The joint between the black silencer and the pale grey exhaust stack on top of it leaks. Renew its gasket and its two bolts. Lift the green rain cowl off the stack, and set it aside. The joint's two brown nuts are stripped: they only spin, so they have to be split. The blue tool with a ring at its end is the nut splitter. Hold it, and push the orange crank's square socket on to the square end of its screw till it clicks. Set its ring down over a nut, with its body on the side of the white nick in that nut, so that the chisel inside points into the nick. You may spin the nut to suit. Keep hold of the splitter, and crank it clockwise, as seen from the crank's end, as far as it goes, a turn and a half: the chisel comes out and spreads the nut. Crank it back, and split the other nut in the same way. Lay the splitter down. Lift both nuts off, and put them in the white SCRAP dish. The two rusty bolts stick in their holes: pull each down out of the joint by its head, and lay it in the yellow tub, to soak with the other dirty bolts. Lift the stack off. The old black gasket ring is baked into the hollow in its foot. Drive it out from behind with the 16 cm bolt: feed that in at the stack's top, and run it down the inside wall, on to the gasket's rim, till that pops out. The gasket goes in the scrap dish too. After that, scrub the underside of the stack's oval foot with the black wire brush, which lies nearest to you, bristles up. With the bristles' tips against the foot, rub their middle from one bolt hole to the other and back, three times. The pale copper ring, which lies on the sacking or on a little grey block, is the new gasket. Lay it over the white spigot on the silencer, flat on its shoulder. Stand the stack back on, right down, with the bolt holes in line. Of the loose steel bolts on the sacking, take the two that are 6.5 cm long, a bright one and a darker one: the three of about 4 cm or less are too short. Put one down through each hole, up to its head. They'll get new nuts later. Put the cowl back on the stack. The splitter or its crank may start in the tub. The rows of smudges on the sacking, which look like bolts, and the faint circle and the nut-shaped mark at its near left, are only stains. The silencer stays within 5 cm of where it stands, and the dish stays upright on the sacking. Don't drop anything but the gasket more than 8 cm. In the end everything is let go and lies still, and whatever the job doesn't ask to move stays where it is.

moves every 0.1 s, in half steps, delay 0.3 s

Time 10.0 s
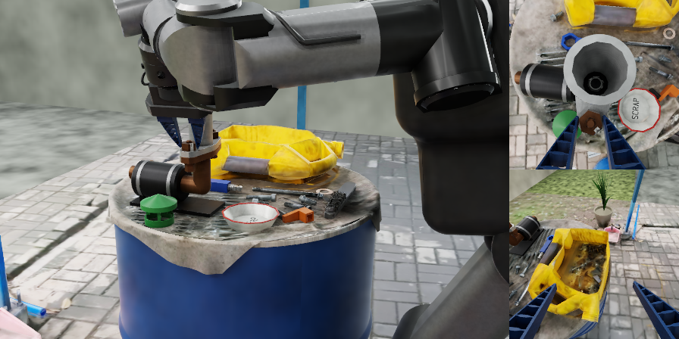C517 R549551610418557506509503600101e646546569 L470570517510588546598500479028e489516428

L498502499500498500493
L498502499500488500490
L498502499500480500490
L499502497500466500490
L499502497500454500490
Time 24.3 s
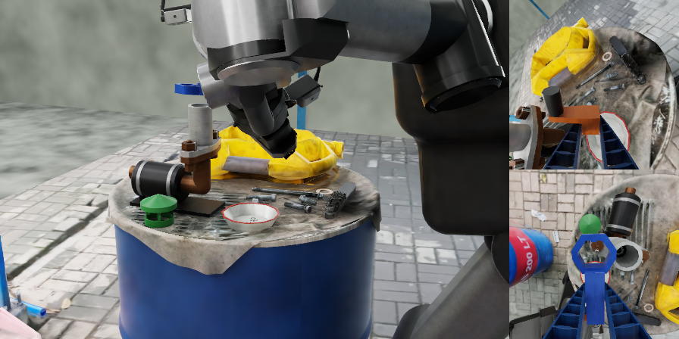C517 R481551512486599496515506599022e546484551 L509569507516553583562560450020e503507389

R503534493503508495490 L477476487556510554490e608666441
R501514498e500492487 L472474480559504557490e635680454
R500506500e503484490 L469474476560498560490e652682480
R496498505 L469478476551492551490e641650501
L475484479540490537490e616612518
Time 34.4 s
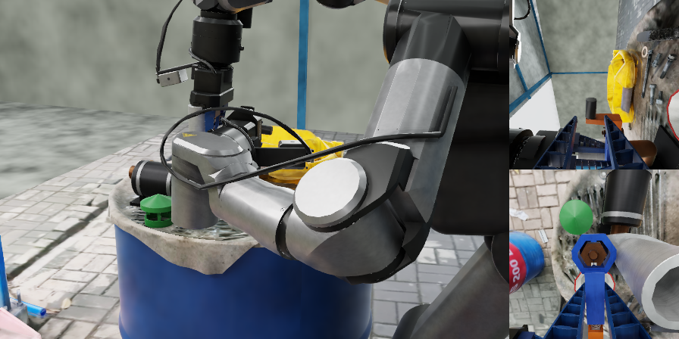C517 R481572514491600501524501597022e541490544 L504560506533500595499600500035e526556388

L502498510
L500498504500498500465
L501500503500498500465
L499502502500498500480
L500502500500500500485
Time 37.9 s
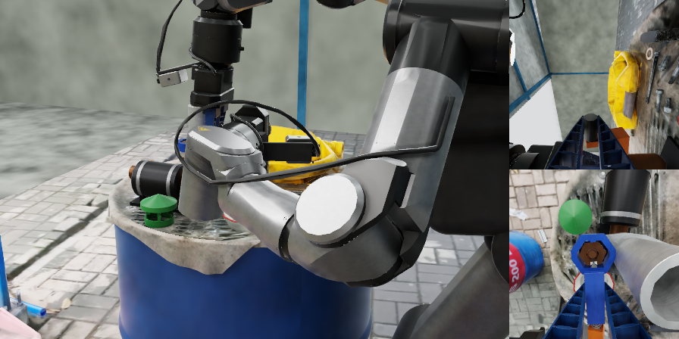C517 R481572514491600501523501597022e541490544 L507560512533500594499600500015e527562394

L505548522
L503554512
L499556497
L495556487
L490548471
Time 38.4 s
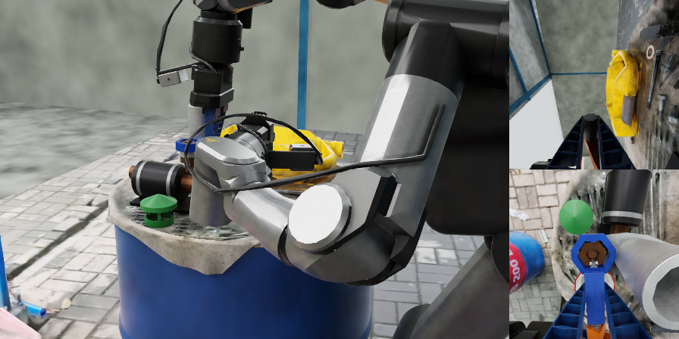C517 R481572514491600501524501597022e541490544 L508568520533500594498600501015e528566400

L487538463
R500500504 L488522461
R500500504 L488512461e518502486
R500500504 L490504471e515502492
R500500504 L493498483
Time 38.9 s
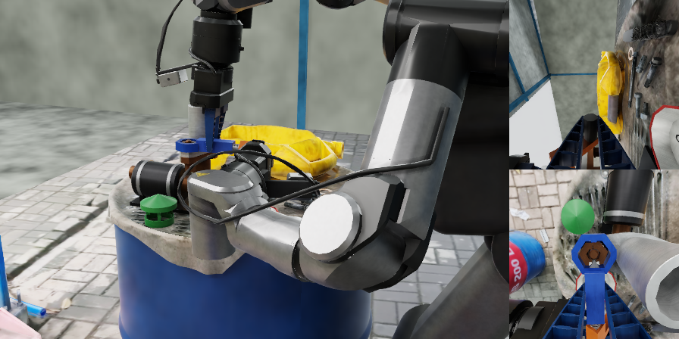C517 R481572513491600500524502597022e541490544 L507578513533500594499600500015e531568400

L495498491
L495498496
L496498498
hold
hold
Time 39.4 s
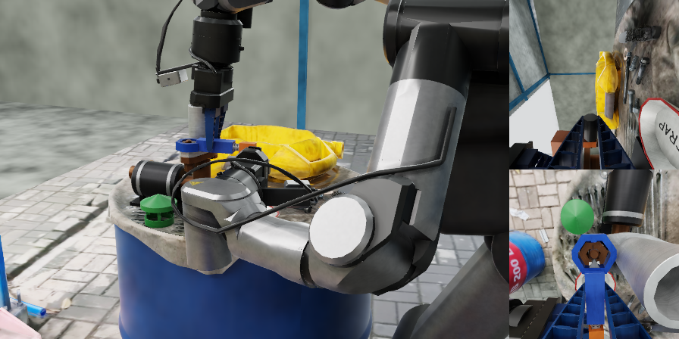C517 R481572514491600501524501597022e541490544 L506578509533501594499600500015e532568399

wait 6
L499500506
L500502513
L505498531
L510492545
L511476545
L511466541
L509456528
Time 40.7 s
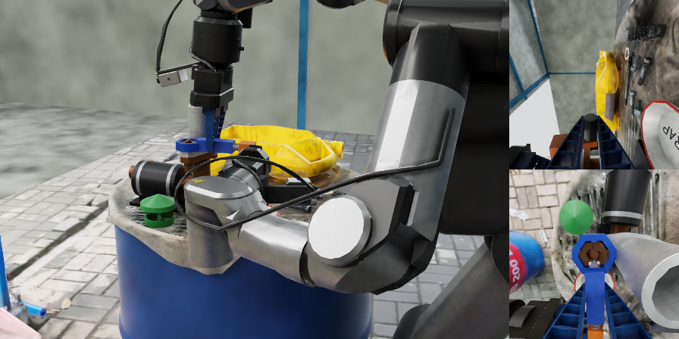C517 R481572514491600501523501597022e541490544 L507578514533501595500600499015e532568400

R502502496 L507450519
L502452501
L499454488
L496462476e502492483
L493470468e507492481
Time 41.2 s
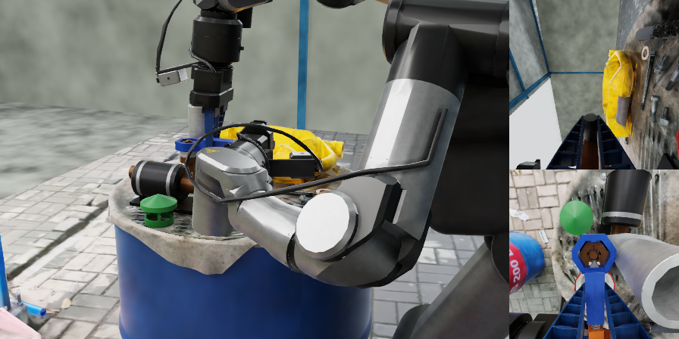C517 R481571514491600501524501597022e541490544 L508567519532500595500600500015e529567401

L491484458
L491492454
L490508455
L490518455
L491532463
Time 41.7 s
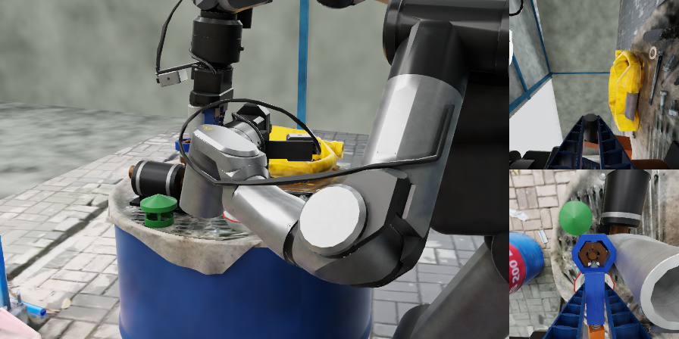C517 R481572514491600501524501597022e541490544 L506559510533500595500600500015e530564396

L492540470
L494548484
L498552495
L502552510
L506552520
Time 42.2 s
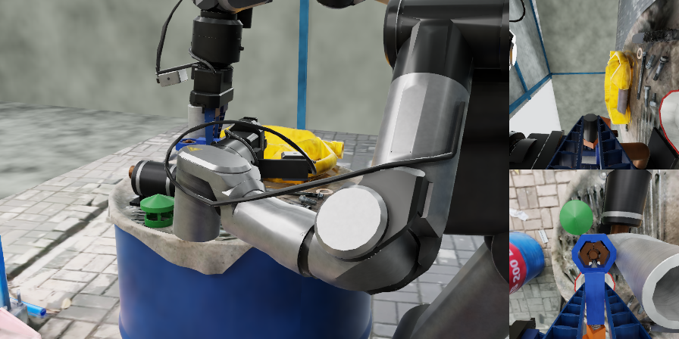C517 R481572514491600501524501597022e541490544 L504567502533500594499600500015e533564393

L510540534
L511530541
L512516548
L515504552
L514488549e500514531
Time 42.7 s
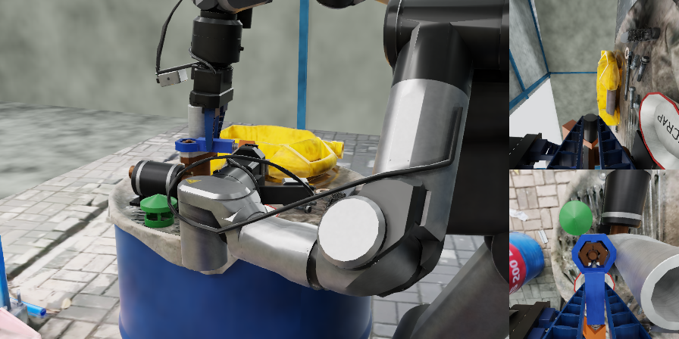C517 R481572514491600501524501597022e541490544 L505578507532500595500600500015e534568398

L513476546e500512529
L511464536
L509456528
L505452513
L501452503
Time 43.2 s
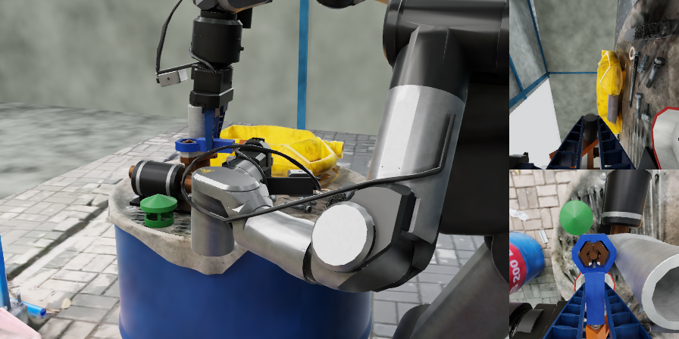C517 R481571514491600501524501597022e541490544 L508574518532500595500600499015e533570404

L497458488
L496462476
L494472471
L493482468
L495492478
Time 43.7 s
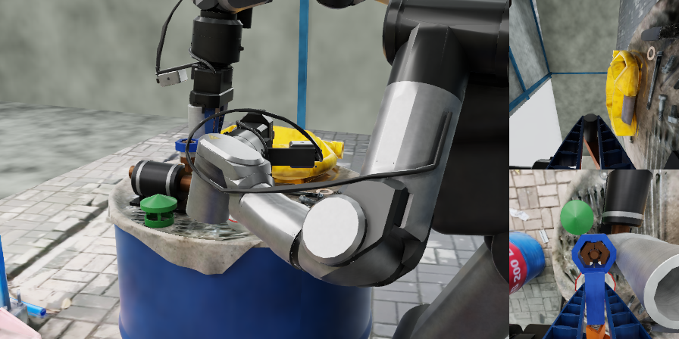C517 R481572514491600501524501597022e541490544 L507562517533500595500600500015e531568401

L498498486
R500494500 L501494494
R500486500 L501488498
R498476499 L502478501
R498466499 L499470502
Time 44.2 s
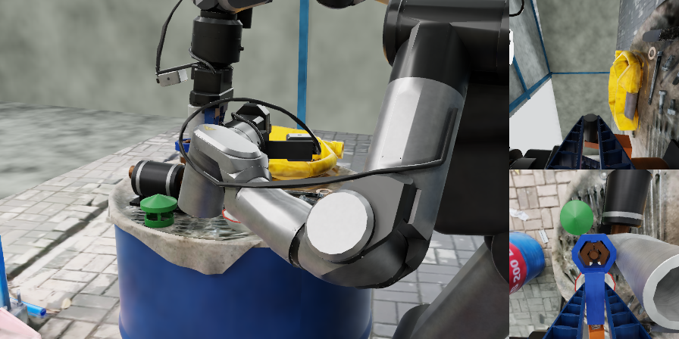C517 R481571514491600501524501597022e542489545 L506559511533500595500600500015e531566397

R523470489 L524474492
R547478480497502501490 L549480481501502503490e536504480
R562488496498502499490 L563492497e538512490
R560492518 L562496519502502501490
R552496540499502502490 L552500539502504501490
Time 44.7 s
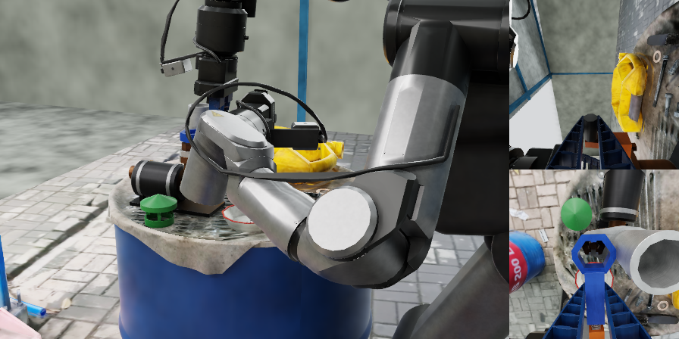C517 R487566512492600501525501597022e544485548 L512554509534501594500600499015e531565395

R544496552499504502490 L544500552
R523494562 L525498563500504500490
R508496566500504500490 L510498567
R486498566 L488500567502504501490
R471498561500504500490 L474500563
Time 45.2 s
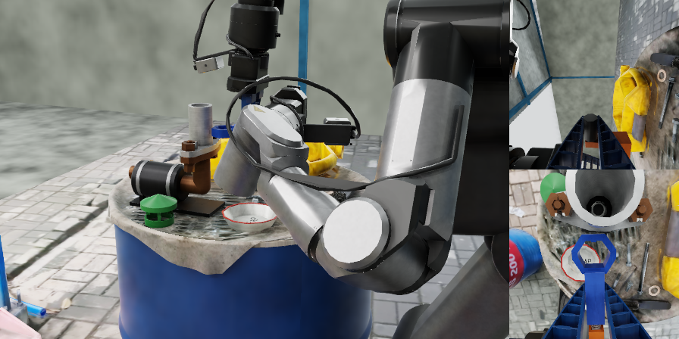C517 R499566523492600501527501596022e552480559 L524553519536500593500600500015e534568399

R461500544 L463502544499504502490
R461502526497506501490 L463504527
R471502510 L473504516e490504531
R480500506 L484502510e499506521
R488498501 L492500507
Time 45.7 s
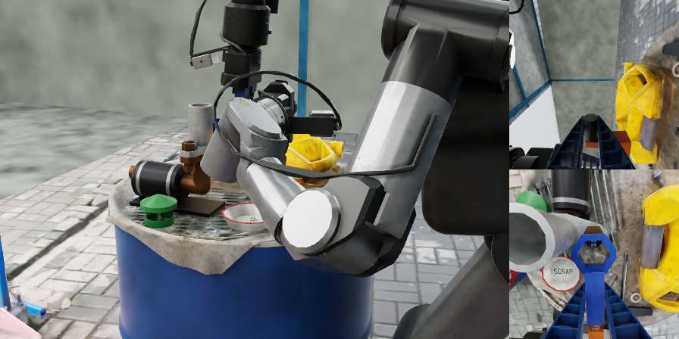C517 R493566536492600502530501596022e554482564 L517554531539501592500600499015e526569410

R495496497 L498500504
R497496496
R497496496
R497496496
R497496496
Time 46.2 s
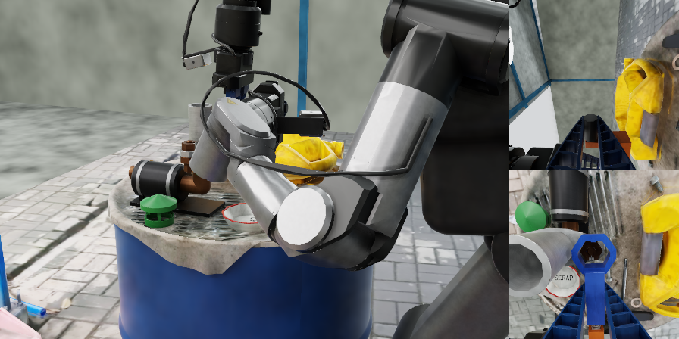C517 R490566537492600501531501595022e552484563 L515554532539500592500600500015e525569413

R496496498
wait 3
R499506497 L503508499502500501490
R503512495503500504490 L504516495
R504514497 L503516495
R502508501 L501510498
R496504503 L497506501
R496504503 L496506500
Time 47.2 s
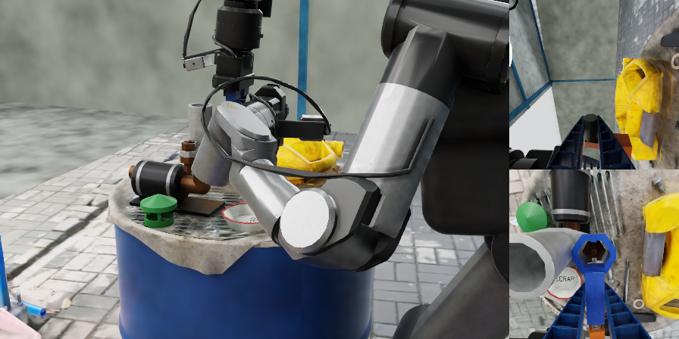C517 R490568536491600502531501595022e552484563 L516556532539500592499600500015e526570413

R496504503 L496506500
R495504502 L496504500
R497508501 L498508499
R500512500 L501512498
R502514501 L501514498
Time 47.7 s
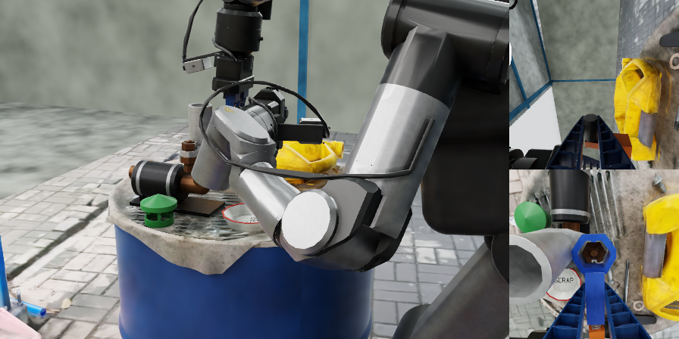C517 R490569536491600502531501595022e552485563 L515557532539500592499600501015e526570414

R502516501 L501516498
R502510501 L501510498
R502504501 L503504499
hold
hold
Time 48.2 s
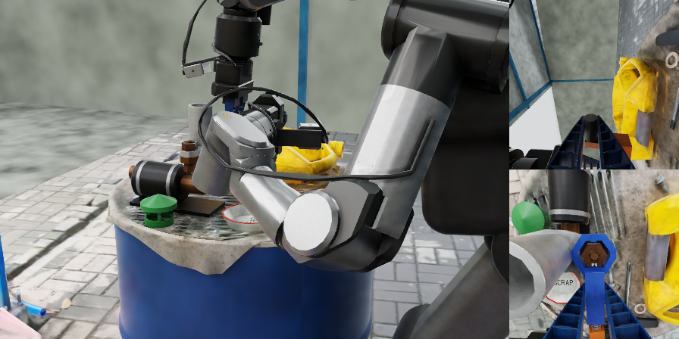C517 R490571536491600502531501595022e551486563 L515559532539500592498600501015e527571414

L502502505
L505500513497502496490
L508510526
L512520535
L511534532
L510542525
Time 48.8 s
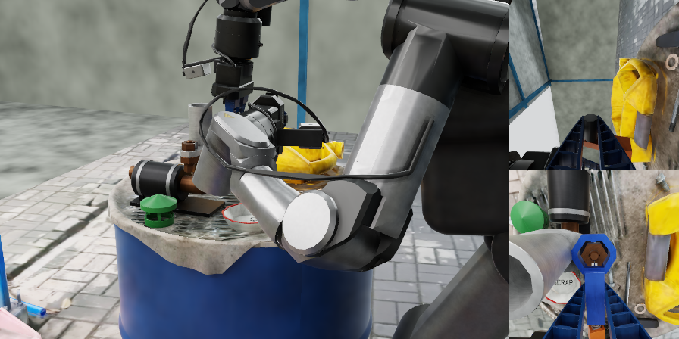C517 R490572536491600502530501595022e551486563 L516560535540500592500600500015e527571416

L504548511
L501550498
L497550483
L492546474
L489532464
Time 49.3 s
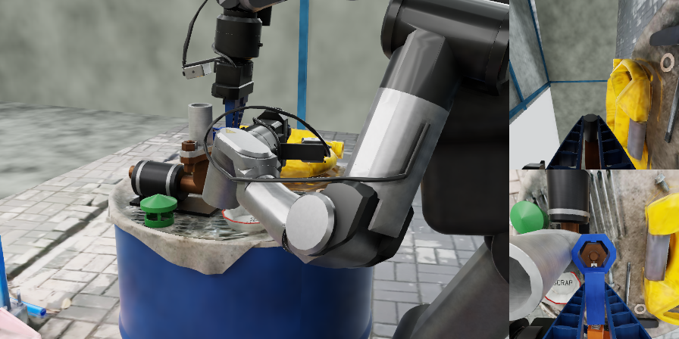C517 R490572536491600502531501595022e551486563 L517570540540500592499600500015e529573420

L486522455
L484508450
L483494452
L483478456
L486466460
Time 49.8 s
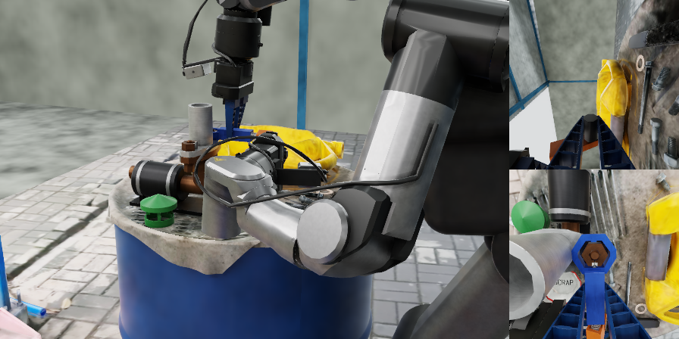C517 R490572536491600502531501595022e551486563 L515578531540501592500600499015e531573416

L491456472
L493450481
L499448497
L501448507
L506454520
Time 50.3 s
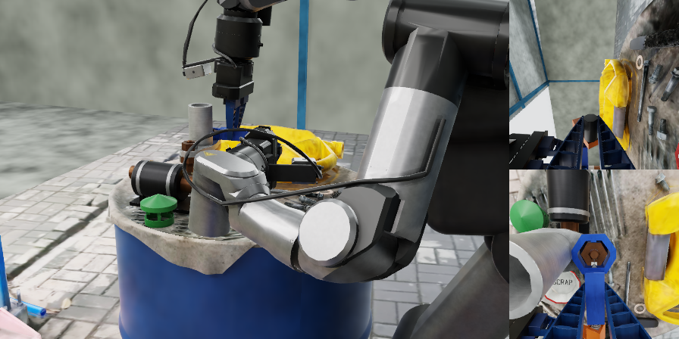C517 R490572536491600503530500595022e551486563 L512570522540501592500600499015e530571410

L509462528
L512472539
L513482546
L515498547
L514510545
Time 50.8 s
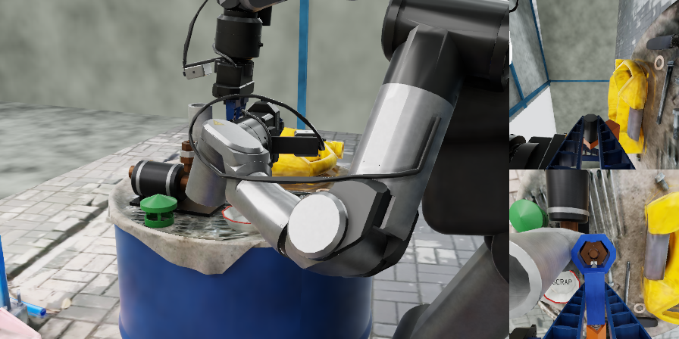C517 R490572537491600503530500595022e551486563 L514560528540501592500600499015e527570411

L512526539
L510536534e516514532
L506546520e520514523
L502552510
L498554495
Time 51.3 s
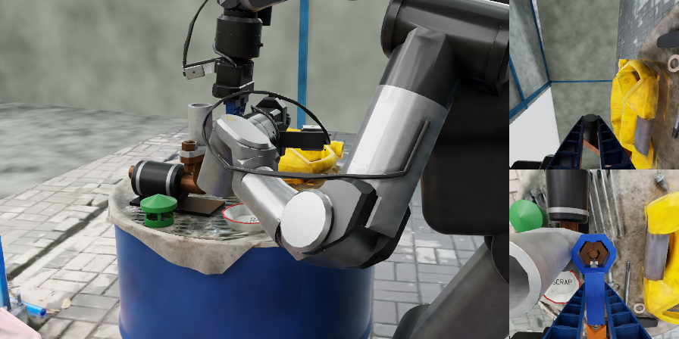C517 R490572537491600503530500595022e551486563 L517563539540500592500600500015e527572418

L494556484
L489546468
L486536460
L485524457
L486512460
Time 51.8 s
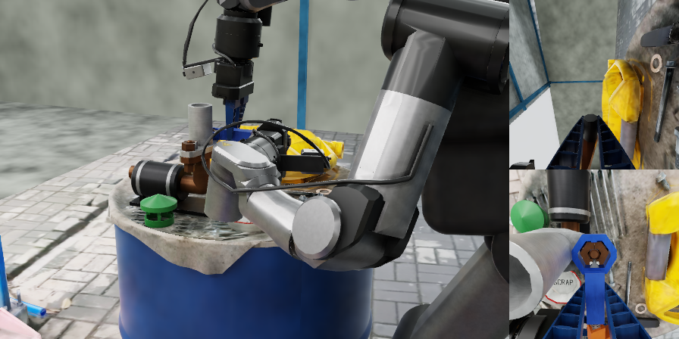C517 R490572536491600502531501595022e551486563 L517575538540500592499600500015e531574420

L490502471
L492496480
L496496489
L498496495
L499496497
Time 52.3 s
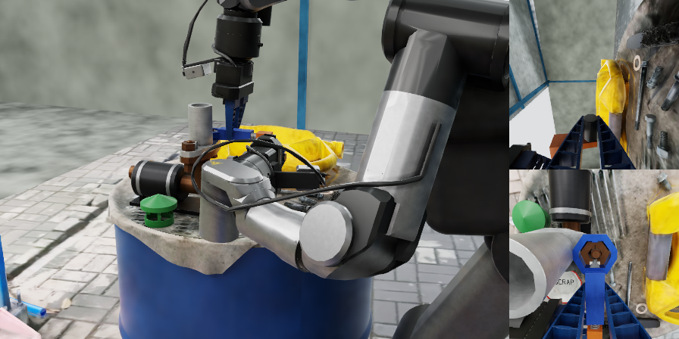C517 R490572536491600502531501595022e551486563 L514578530540501592500600499015e532574416

L499496497
L499496497
L499496497
hold
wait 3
L501500507
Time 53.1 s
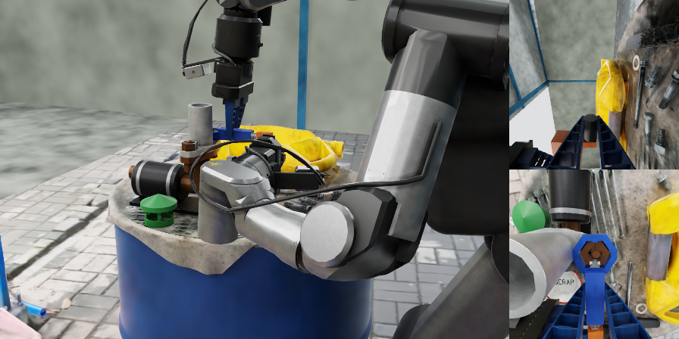C517 R490571536491600502531501595022e551486563 L514578529540501592500600499015e532574416

L505500513
L509496531
L514490545
L514480545
L512472539
L509464528
L505460518
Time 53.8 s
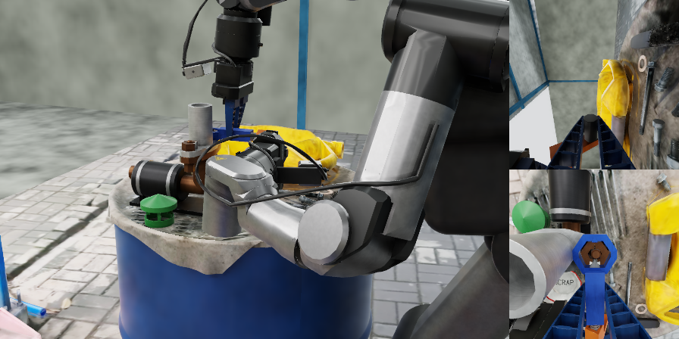C517 R490571536490600502530501595022e551486563 L516576536540500592501600499015e531574419

L500460504
L498462495
L495466482
L491470473
L488480465
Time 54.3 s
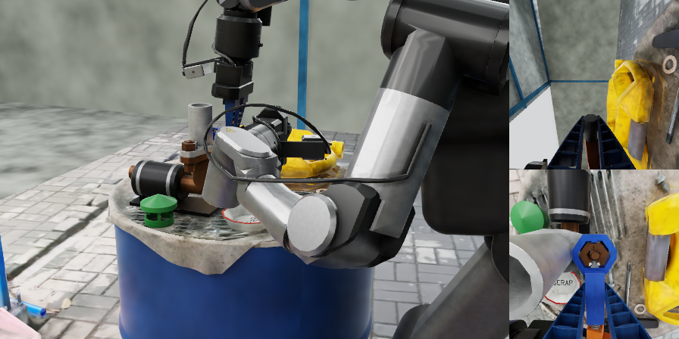C517 R490572537491600503530500595022e551486563 L517564539540500592501600500015e528572419

L486486460
L487500458
L487508458
L487522463
L488532465
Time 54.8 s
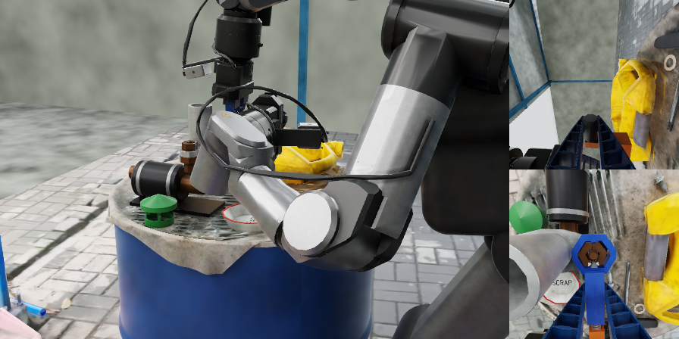C517 R490572537491600503531500595022e551486563 L514559530540500592500600499015e527571413

L490542475
L493550483
L499554497
L503556508
L507552521
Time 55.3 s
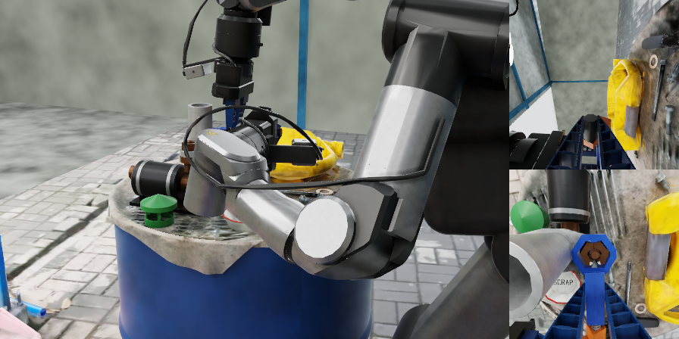C517 R490571536491600502531501595022e551486563 L512566522540500592499600501015e530571410

L512546530
L517530539
L518520546
L519504549
L517492548
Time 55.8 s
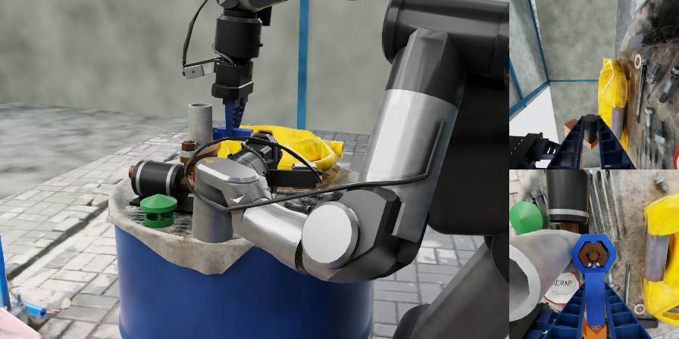C517 R490572537491600503531500595022e551486563 L513577527539501592500600499015e532573414

L515478543
L512468539
L509464527
L505466518
L503480508
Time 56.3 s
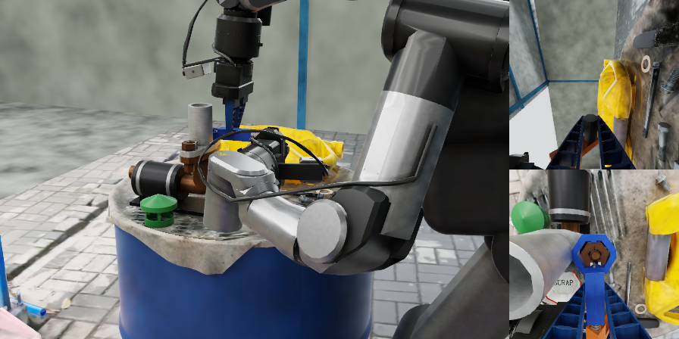C517 R490571536491600502531501595022e551486563 L517574538540500592501600499015e531574420

L500492504
hold
L501506503e493496492
L499508502e493496492
L500508500
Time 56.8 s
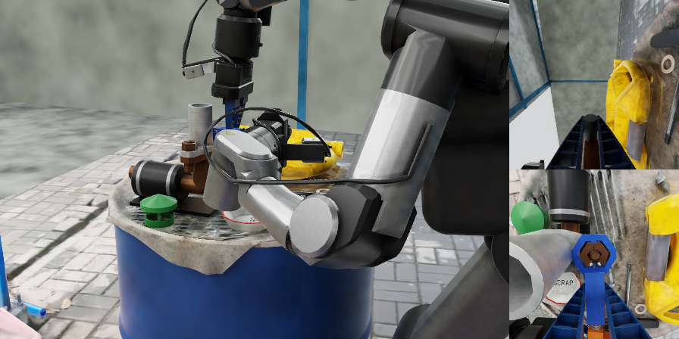C517 R490571536490600502531501595022e551486563 L517568540540499592501600500015e529573421

L500508500
L499508502
L499510502
L500510500
L502508501
L501508503
L499510502
L500510500
L500510500
L501510503
L501510503
L500510500
L500508500
L499510502
L501510503
L502510501
L500508500
L499508502
L499508502
L500510500
L500510500
L499510502497498501521
L501508503497498501521
L502510501498500499516
L503512499
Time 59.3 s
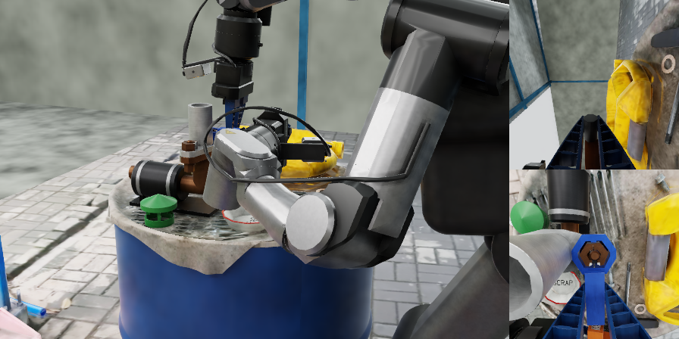C517 R490572536491600502531501595022e551486563 L517567540539500592500600501019e528573420

L500512500
L502510501
L502510501
L497508492
L493508481
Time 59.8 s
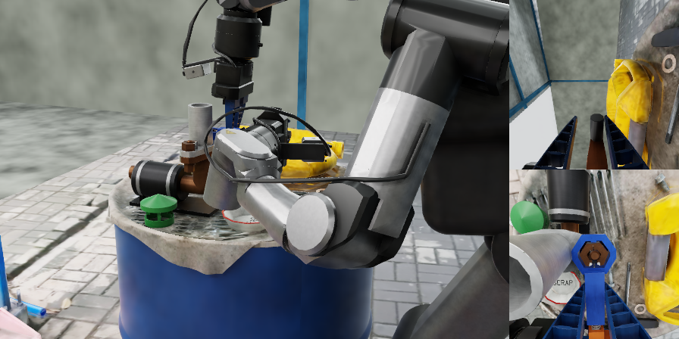C517 R490572536491600502531501595022e551486563 L517567540539499592501600501035e528572419

R500494500 L472506456487496494507
R500488500 L456502439476494486507
R497472501 L446494441464488478500
R492458503 L444490451456484472500
R475468543497510496490 L444488460456480472500
R459484585496520489490 L444490464458478473500
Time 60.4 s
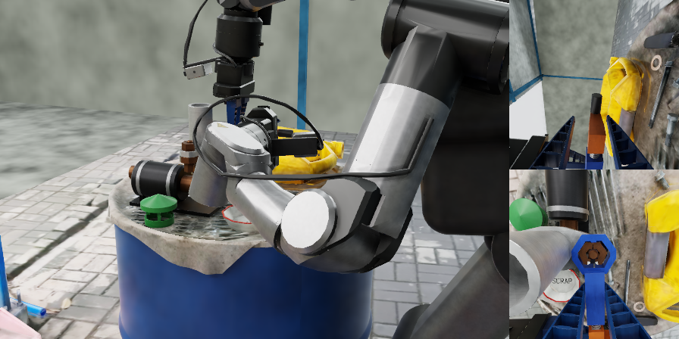C517 R491570537492600503530500595022e551486562 L510566529536509593514598485041e523567411

R449522597496530494490 L445492467458478471500
R444548584497532501490 L445494471461476470500e455444487
R451574565497534507490 L448498475461474470500e460450496
R452586550496538513490 L446500478462472468500
R467590531498532514490 L444500482464470469500
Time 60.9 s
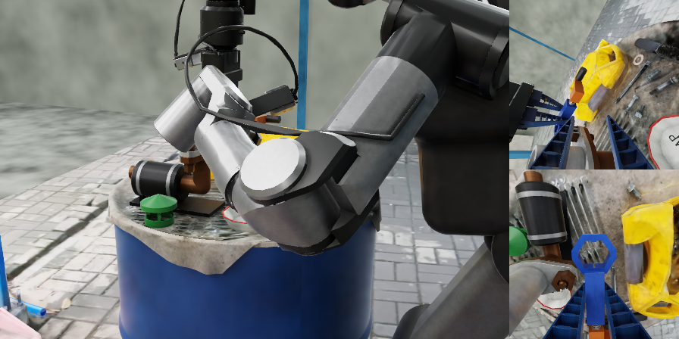C517 R482571554498600501546500589022e547493560 L496563520525536590548576457041e510552401

R479588516500524513490 L445504485464470469500
R494576504502510505490 L446506487464470469500
R502566501 L443506490464468469500
R499556497504500497490e492546485 L443506495464468469500
R499552502507502495490e487550472 L443506499464468469500
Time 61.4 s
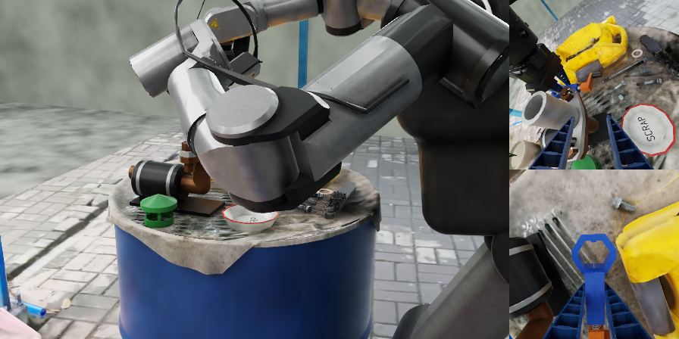C517 R475593560488599501565507575022e544506559 L484562515517558580580539455041e500538404

R498542495504502497490 L452506503470472475500
R499532497505500498490 L460506505476478480500
R496518505 L471506504484486488500
R495512502 L480504504490492493500e490466515
R493504505 L489506499495496497500e494474504
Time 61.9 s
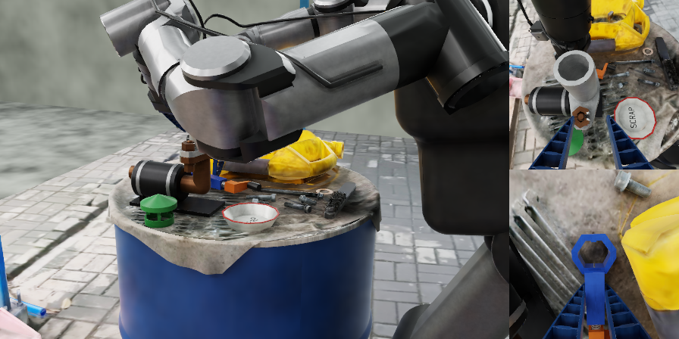C517 R476605560492600505566501575022e542515555 L472563514516574565596504472041e492528415

R494500504e496506489 L487508494
R496500503 L493508497
R496500503 L493508497
R496500503e497506492 L493508497
R496500503e497506492 L493508497
